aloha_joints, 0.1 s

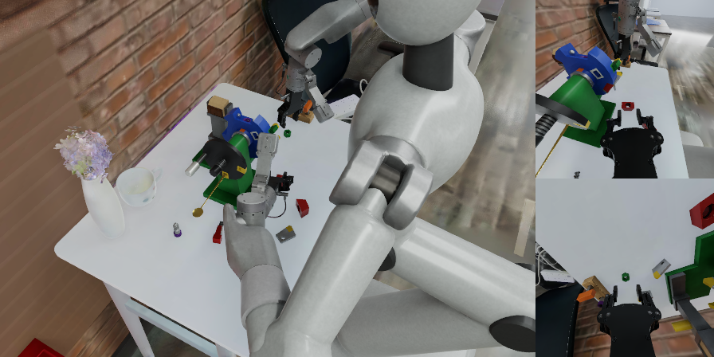R joints 98 57 -127 -106 -21 -13 56, 383 -274 71, 13 -5 -99, 36 93 0, 43. L joints -14 53 54 -117 -35 16 -22, 291 -12 115, 22 -86 -45, -96 -28 7, 35. Camera -76 710 983, 32 -60 -73, -88 -47 0
[-0.244, 0.929, 0.947, -2.044, -0.619, 0.281, -0.383, 0.49, 1.719, 1.003, -2.223, -1.856, -0.368, -0.231, 0.973, 0.61]

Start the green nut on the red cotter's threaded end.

[-0.244, 0.929, 0.947, -2.044, -0.619, 0.281, -0.383, 0.50, 1.705, 1.015, -2.234, -1.888, -0.445, -0.215, 0.957, 0.63]
